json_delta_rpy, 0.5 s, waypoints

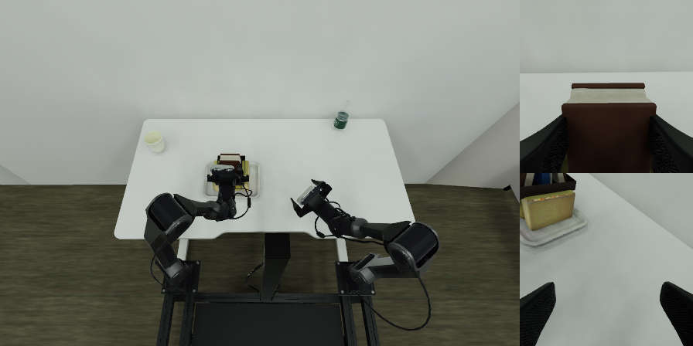R 284 -130 123, 77 40 -50, 60 -73 33, 99. L 379 149 152, 97 0 -26, 1 -100 2, 65. Camera -161 32 1033, 50 0 -87, 1 -100 1

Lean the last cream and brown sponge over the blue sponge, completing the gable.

{"right": {"position": {"x": -0.4, "y": 0.6, "z": 0.1}, "rotation": {"roll": -0.1, "pitch": 0.0, "yaw": 0.1}, "grip": 1.00}, "left": {"position": {"x": -2.0, "y": 4.3, "z": -4.1}, "rotation": {"roll": 0.3, "pitch": -0.4, "yaw": 0.0}, "grip": 0.24}}
